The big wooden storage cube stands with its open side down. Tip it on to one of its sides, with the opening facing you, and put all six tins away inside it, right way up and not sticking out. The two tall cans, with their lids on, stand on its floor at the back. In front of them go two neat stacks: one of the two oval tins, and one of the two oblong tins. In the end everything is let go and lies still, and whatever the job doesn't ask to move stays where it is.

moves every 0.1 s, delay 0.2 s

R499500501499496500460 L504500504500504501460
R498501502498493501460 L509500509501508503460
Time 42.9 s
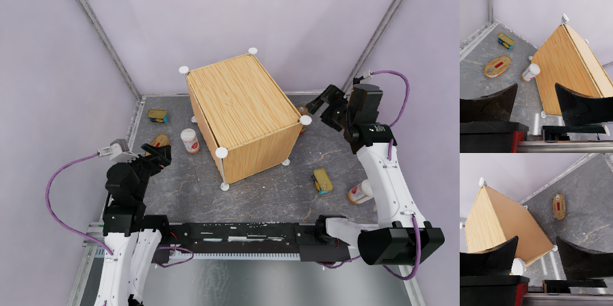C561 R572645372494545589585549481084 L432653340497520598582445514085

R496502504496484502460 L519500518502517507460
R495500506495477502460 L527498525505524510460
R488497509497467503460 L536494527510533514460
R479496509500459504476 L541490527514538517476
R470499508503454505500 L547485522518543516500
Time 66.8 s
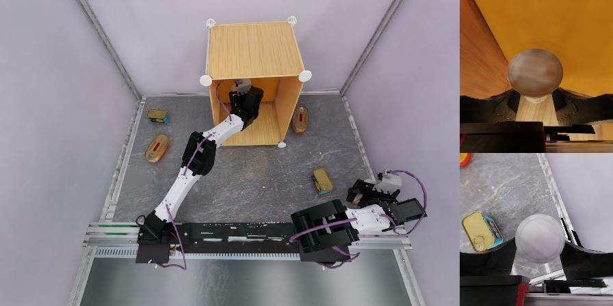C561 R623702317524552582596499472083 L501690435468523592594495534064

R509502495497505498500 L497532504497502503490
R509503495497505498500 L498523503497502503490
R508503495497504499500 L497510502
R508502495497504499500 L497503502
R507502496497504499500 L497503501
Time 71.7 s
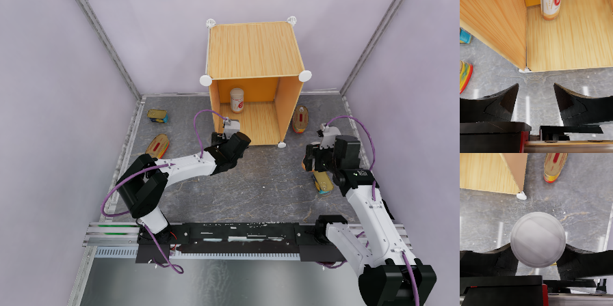C561 R568683347485564575598499520064 L482693365493556583599512500079

R443451558521512504490 L432509481486521499500
R441454560521516505490 L435510482487522499500
R441456563521519507490 L437511483489523499500
R447459571521522507490 L438511485490523499500
R452460577521524508490 L440511486492523498500
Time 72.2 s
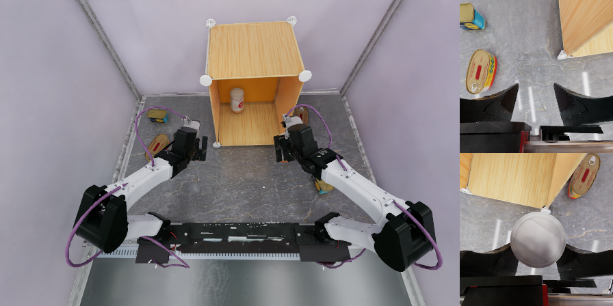C561 R543684359487565575597493523064 L446695362501568574599508491079

R466461587521525508490 L442510488494523497500
R475462592522524508490 L444509491496524496500
R487463594521520508490 L451508495498523496500
R495464594520518507490 L458506502499523495500
R506465595518515506490 L468497511503521496500
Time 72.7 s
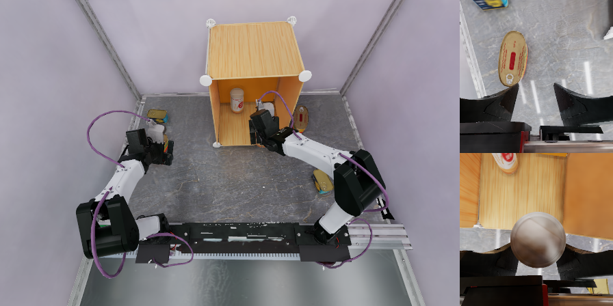C561 R526688382499563578599492508064 L414701356507576565599504484079

R510465595517513506490 L474493516506519496500
R511466587515510505490 L486494515506516496500
R509468577512506504490 L495496514505514496500
R508469562510503503490 L503494512505511496500
R507469552509502502490 L507491511505509496500
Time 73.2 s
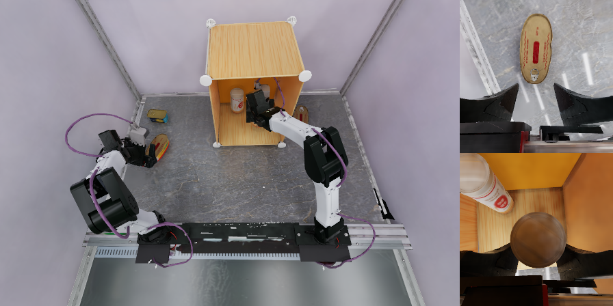C561 R527693414507560580600495495064 L400705358517576562596502472079

R507468539509502502490 L508489509505507497500
R506465533509502502490 L507489508505506497500
R505462525510502502490 L506489508505506497500
R505459521511503502490 L506489508504506497500
R505458519512503502490 L506490507504505497500
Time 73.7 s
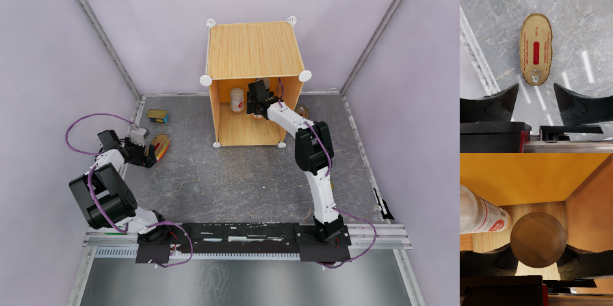C561 R528696422506563577600495496064 L400705359519576563595502469079

R505457519513503502490 L505493505503503497500
R505456520514503502490 L504499501501502497500
R504456521514504502490 L503501499
R504458520514504502490 L501501499
R504464517512504502490
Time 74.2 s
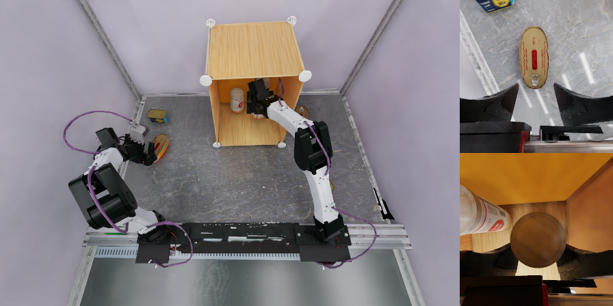C561 R528695423505563577600495497064 L402702361524572565594500465079

R505475511509503501490
R504485504505502500490
R503488501503501500490
R501490499
R500492498
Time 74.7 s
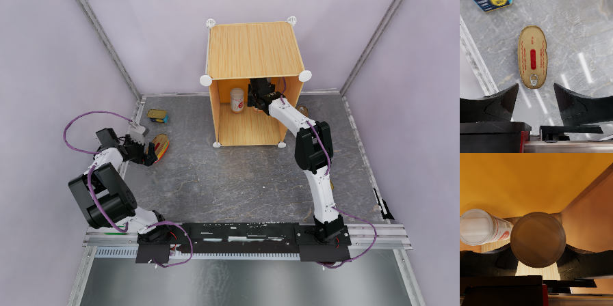C561 R529688427507556583600497494064 L402702360525572564594499465079

R499492498
R499493498
R499497498
R499502498
R499506498
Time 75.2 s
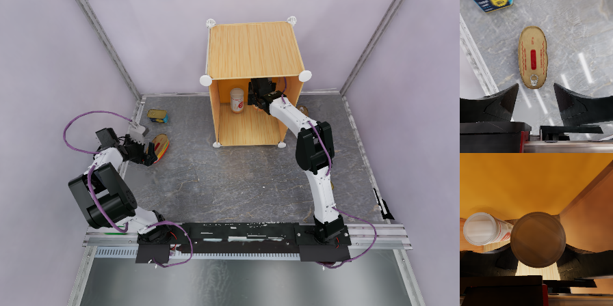C561 R529684428506554584600498494064 L402702361525572564594500465079

R499508498
R499508498
R499508498
R499507498
R499506499
R499504499
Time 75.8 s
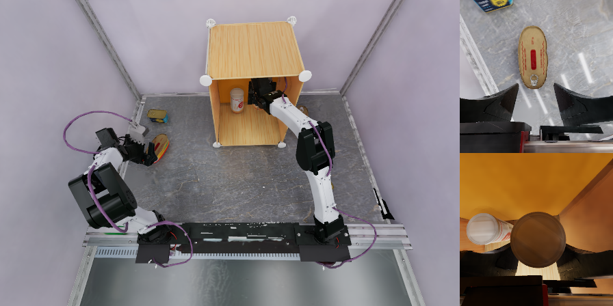C561 R529685427507554584600498494064 L402702361525572564594500465079

R499504499
R499508506 L496506506502498502500
R500512512 L493510513504497503500
R499518519 L496518520504496503500
R499525525 L501525522502496501500
R500532522 L510527522500497500500
R503537516 L516526523499498499500
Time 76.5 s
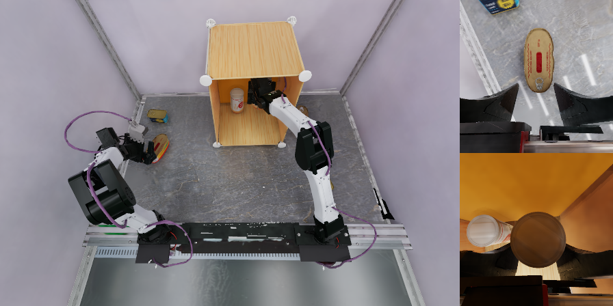C561 R528685430506553585600498493064 L399705365521571567595502468079

R502533511 L516520521
R500526510 L515514521500499499500
R498522509 L511508517500500500500
R498525507 L509504516
R499527505 L505499512
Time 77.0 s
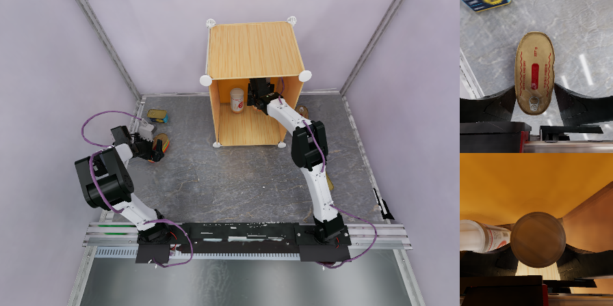C561 R529691433507553584600498493064 L405714371523574564594498467079

R500527503497499499490 L503498509
R500526503497499499490 L502498507
R500524503497499499490 L502498506
R500524503497499500490 L502498506
R500524502497499499490 L503497506
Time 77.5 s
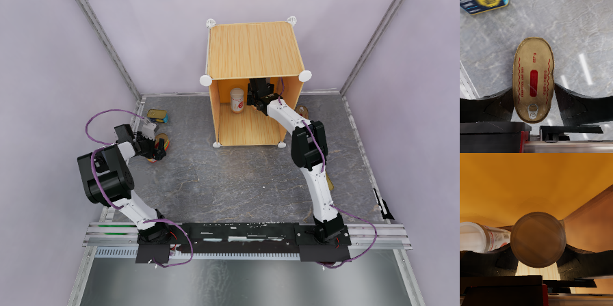C561 R529692434507552585600498493064 L406715373523574564594499467079

R501522502497499499490 L503498505
R501515501 L502498503
R501505501
hold
R500502499
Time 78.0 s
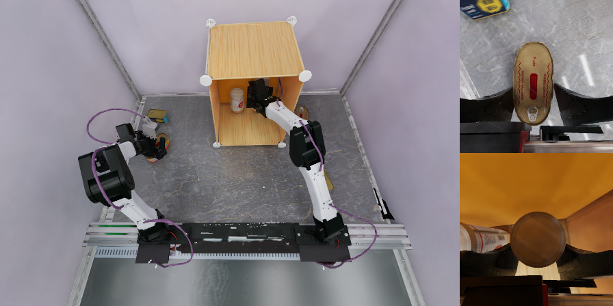C561 R529698435507554584600497493064 L406714374522573565594500467079

R500502499
hold
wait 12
R500501499499500500516 L500500499500501500460
R500501499499500500516 L500500499500501500460
R500501499499500500516 L501500499500501500460
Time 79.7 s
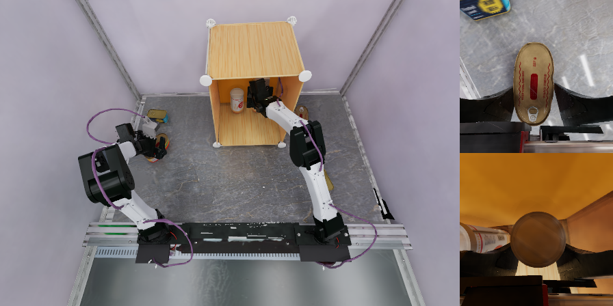C561 R529698435507554584600497494064 L406714375522573565595500468070

R501503497 L500501499500501500460
R501504496 L500500499500501500460
R501504496
R501504496
R501504489497500500500 L500488503502501499490
R500503483497500500500 L499474507504501498490
R499502470496500500500 L502463506504501498490
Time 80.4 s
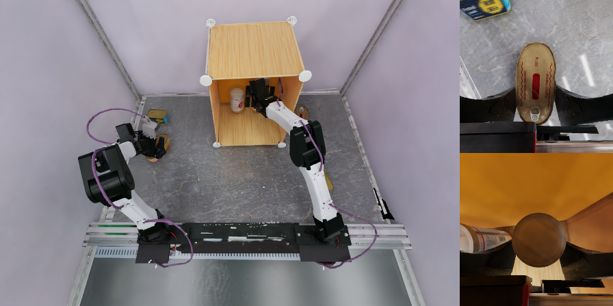C561 R529698435507553584600498494079 L406714375522573565595500467071

R495491462498500501500 L504452506504501498490
R491475455501500503500 L519448504507501499490
R486464452504501504500 L532450500508500500490
R481460441503498501500 L553459491507500499490
R482462433501496497500 L566470482504499498490
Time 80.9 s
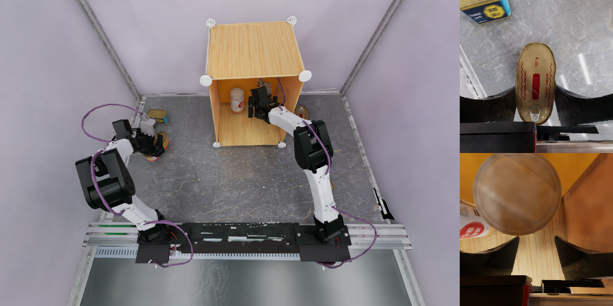C561 R531701417507562578600494495079 L412702373524572566594501465071

R491470424497494493500 L570483473501497497490
R500477419495494490500 L566487473500495497490
R512488416493494489500 L563488475501493498490
R520494415492494489500 L562488477502492498490
R528499419489491492500 L562490479503492498490
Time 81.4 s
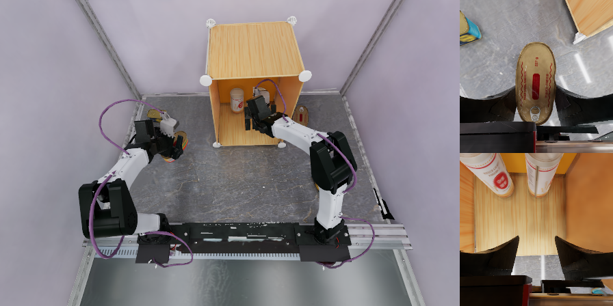C561 R527691391503565576599489505079 L438696363529572564591500459071

R534500424487488496500 L562491480503491498490
R545501432485487500500 L562493484503490497490
R551505435481485503500 L563493488504489497490
R560509438481488502500 L564494498504488497490
R560513438481488501500 L565495510504486497490
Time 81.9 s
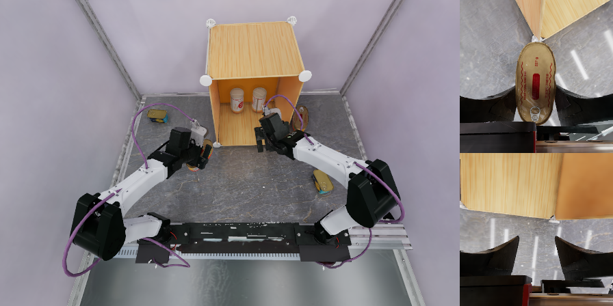C561 R544687362495574567598490518079 L470695349532573560589500454071

R558517435483488500500 L566491532506483496490
R557517436484489500500 L568483547509480494490
R557518438487491500500 L563480561510477493490
R555518441488491501500 L558480568510475493490
R548520446490491501500 L545484574509473494490
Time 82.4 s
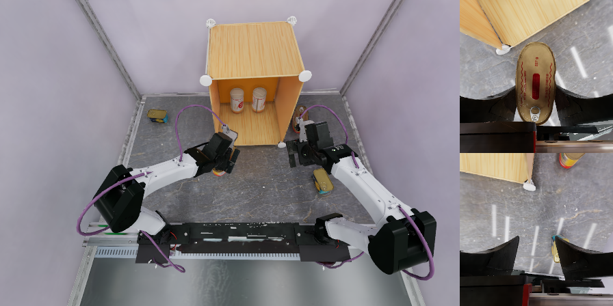C561 R569688344492581558598495521079 L493699353524576560592502460071

R540521453491490502500 L533488575507471496490
R528522462492489502500 L516492571506471497490
R519521470493488503500 L502495568504471498490
R508520480495488503500 L488496559504475499490
R501519487496490504500 L481496554504478500490
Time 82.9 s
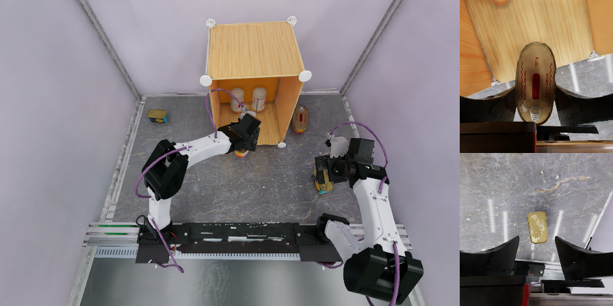C561 R590693329494585553598495519079 L510700377512575565598499483071

R495516492497491504500 L482495541505484500490
R492512494497493504500 L488493532505488500490
R492509496498495504500 L494490523506491499490
R492508497498496504500 L497488519507493499490
R492508497498497504500 L499486516507493499490
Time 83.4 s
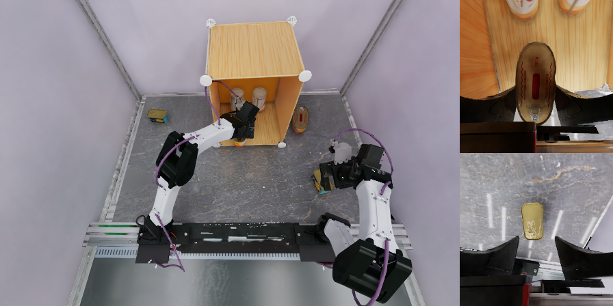C561 R592696327491585551597495525079 L504703389501577564600501497071

R493507497498497504500 L498486516507493499490
R494506497498498503500 L499486516507493498490
R496504498498498502500 L499487516508493498490
R497502498 L499489514507494499490
R498501499 L499492512506496499490
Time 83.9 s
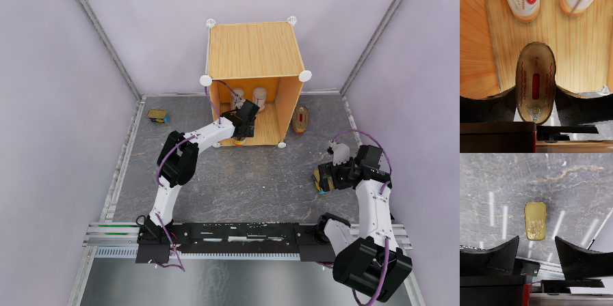C561 R591697326487586550596498527079 L504702390500576565600501499071

L500494509505497499490
L501496506503499499490
L501498503
hold
hold
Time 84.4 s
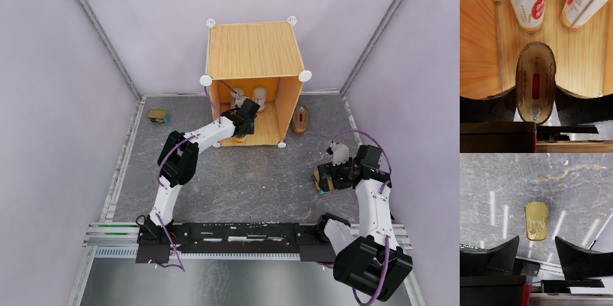C561 R590698326487586550596499528079 L504700393498573569600500503071

hold
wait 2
R503505510504502499505 L500501507500499500490
R506510521507503497505 L499502516500497500490
R505520524507502497500 L498508522499496500490
R503525526506502497500 L493515521498495501490
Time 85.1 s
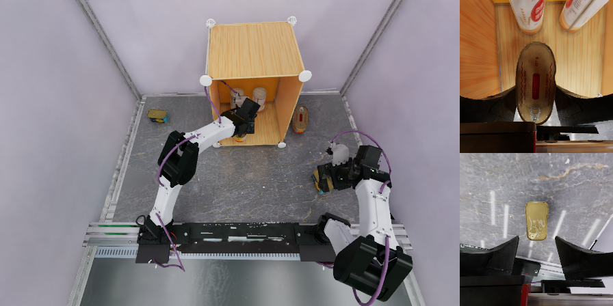C561 R590699326487586550596499528083 L505699395499572570600499503071

R503525521505502498500 L490522511497496502490
R503522517504503498500 L491525502497497502490
R503517511502503498500 L495521497497499502490
R501513506500502499500 L496518496
R502507505 L497516496
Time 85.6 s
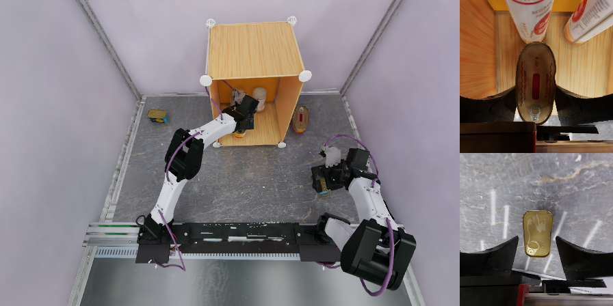C561 R589711330485586549596500529083 L504704402496572570600499507071

R503503504502502498500 L496516495
R503500505502502498500 L495516493497499502490
R503500505502502498500 L494516493497499502490
R503499505502502498500 L494515493497499502490
R504499505502502498500 L494515493497499502490
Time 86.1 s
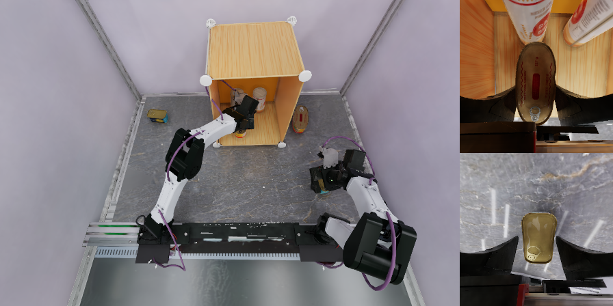C561 R588713330484587547596501529083 L504704403497571570600498507071

R503499504502502498500 L495513493497499502490
R502499502 L497508495
R501500501 L498503498
L499501499
hold
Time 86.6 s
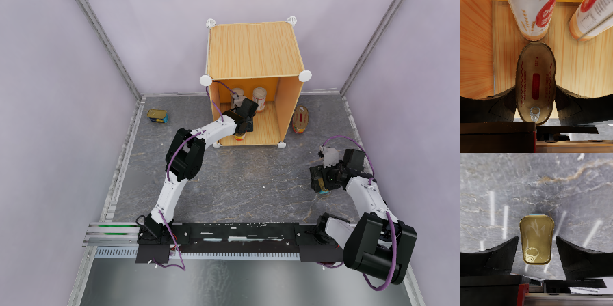C561 R589713331486586549596499528083 L503708401495573569600499508071

hold
hold
hold
hold
hold
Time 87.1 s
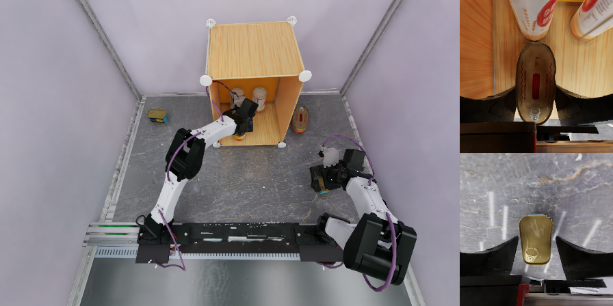C561 R589712331487586550596499527083 L503708402495573569600500508071

R500500499500500500460 L500500499500500500514
R500500499500500500460 L500500499500500500514
R500500499500500500460 L499500499500500500513
R500500500500500500460 L500501498
R500500500500500500460 L500502497
R500500500500500500460 L500502496
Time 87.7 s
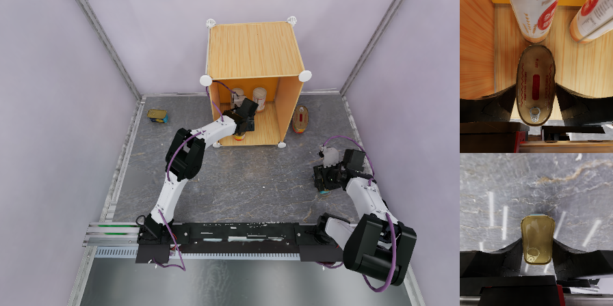C561 R589712331487586550596499527053 L503708402494571570600499509083

L500502496
R500490502501500501490 L500497490
R501480505502500501490 L500491485
R499468506 L501479476497501500500
R497456510503499501490 L502465469
R484451520505497500490 L506452459500500500500
